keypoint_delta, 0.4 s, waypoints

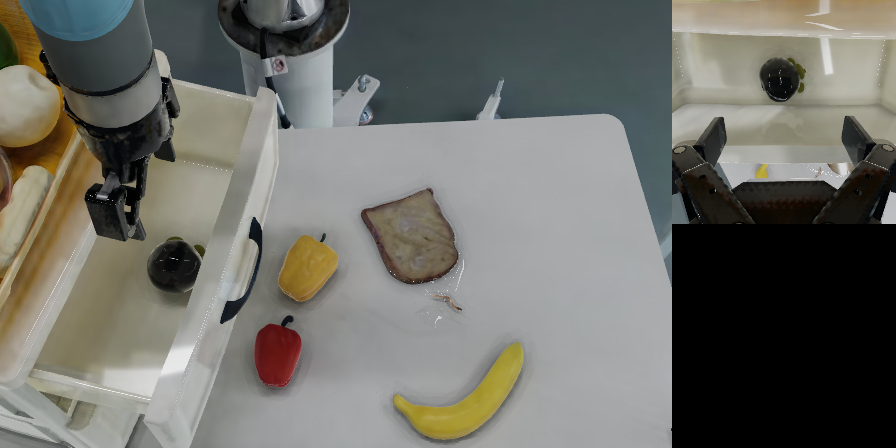R -180 628 369, -4 100 1, 22 0 98, 88. Camera 983, 1 88 47, 100 -1 0

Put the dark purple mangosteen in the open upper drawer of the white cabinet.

done
